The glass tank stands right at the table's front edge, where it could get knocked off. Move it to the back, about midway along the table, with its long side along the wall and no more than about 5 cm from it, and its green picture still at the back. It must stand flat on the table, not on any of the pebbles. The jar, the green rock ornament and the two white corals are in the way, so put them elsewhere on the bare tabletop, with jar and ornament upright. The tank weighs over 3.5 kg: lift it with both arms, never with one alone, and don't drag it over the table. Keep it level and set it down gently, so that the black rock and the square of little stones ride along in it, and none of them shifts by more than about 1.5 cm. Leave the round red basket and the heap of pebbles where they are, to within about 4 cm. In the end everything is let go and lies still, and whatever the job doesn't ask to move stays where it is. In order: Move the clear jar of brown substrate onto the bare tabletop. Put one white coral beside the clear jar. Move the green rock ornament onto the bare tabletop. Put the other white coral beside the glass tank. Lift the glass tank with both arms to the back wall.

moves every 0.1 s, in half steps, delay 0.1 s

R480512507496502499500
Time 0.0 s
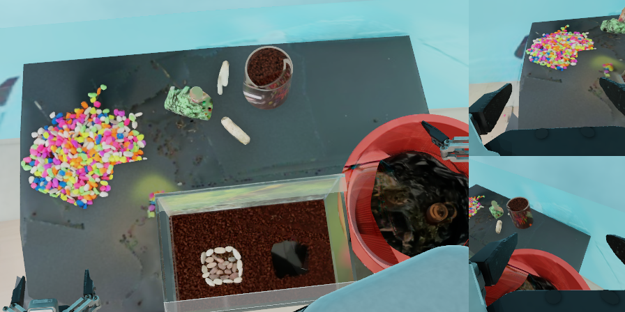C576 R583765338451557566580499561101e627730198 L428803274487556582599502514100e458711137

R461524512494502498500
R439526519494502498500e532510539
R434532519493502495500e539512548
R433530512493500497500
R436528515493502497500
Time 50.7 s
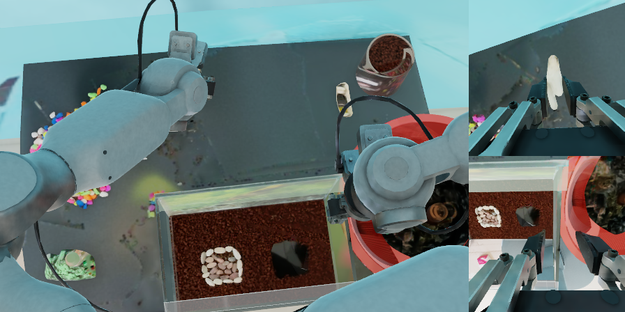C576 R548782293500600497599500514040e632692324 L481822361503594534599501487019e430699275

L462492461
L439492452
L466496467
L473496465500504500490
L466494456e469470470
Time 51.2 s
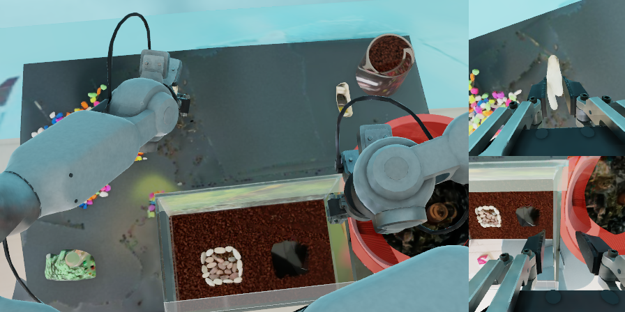C576 R548782293500600497599500514040e632692324 L472820352504594534599501485019e421695267

L447496444e460466460
L467496463
L473498459501502498490
L472498450
L458502434498502499490
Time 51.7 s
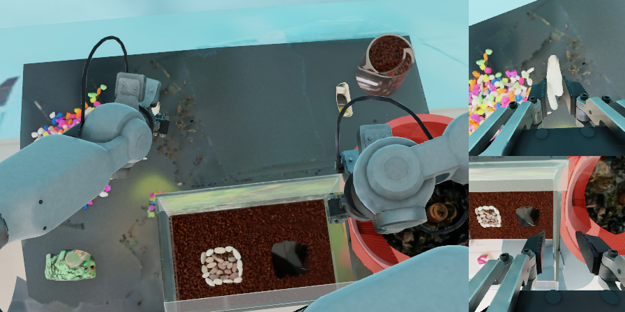C576 R548782293500600497599500514040e632692324 L461819341504594535599501485019e414690259

L478502457
L483502457
L482502443502504501490
L473506427
L488504450
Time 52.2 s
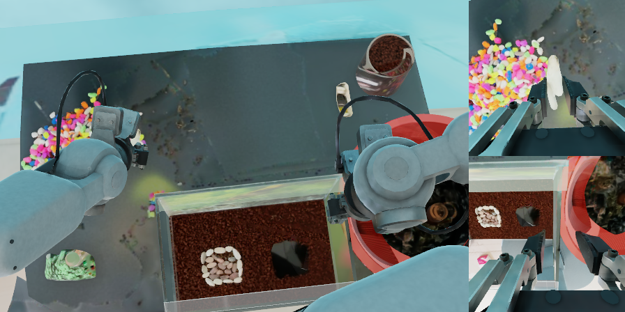C576 R548782293500600497599500514040e632692324 L454820327504594535598502483019e408687248

L493506452
L491506441501504498490
L486512421
L493508448
L496508451
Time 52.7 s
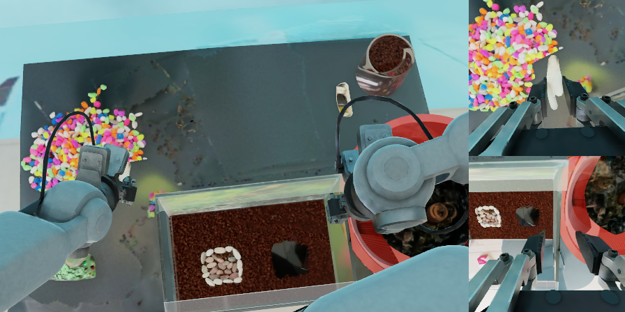C576 R548782293500600497599500514040e632692324 L451821313505594534598501481019e404686237

L492512443
L489518425498502499490
L497514447e491508458
L499522465e496518473
L501530477
